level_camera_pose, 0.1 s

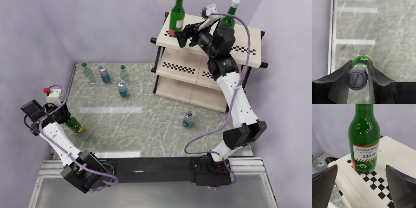R 133 447 635, -54 -13 83, 84 0 54, 85. L -437 766 394, -6 63 77, 100 4 5, 28. Camera 949, 2 86 51, 100 -2 0
R533612409446487583584500554085 L391692348494563577600504505028

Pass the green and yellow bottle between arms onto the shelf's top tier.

R533614409445489583584500555085 L398681351502560580600502496000
